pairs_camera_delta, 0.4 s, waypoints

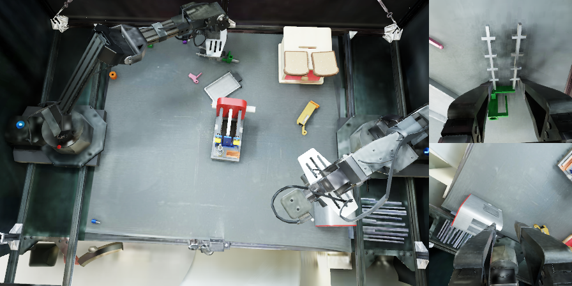R 233 110 773, -7 31 95, -53 -81 23, 24. L 17 -312 1143, 1 27 96, 11 -96 26, 34. Camera 1035, -1 -26 -97

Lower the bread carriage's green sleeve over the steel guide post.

R: position x=-75 y=-31 z=-20 rotation rx=+12.6 ry=-17.0 rz=+5.2 | L: position x=+4 y=+8 z=-79 rotation rx=-3.1 ry=+3.5 rz=+3.6 grip=-34
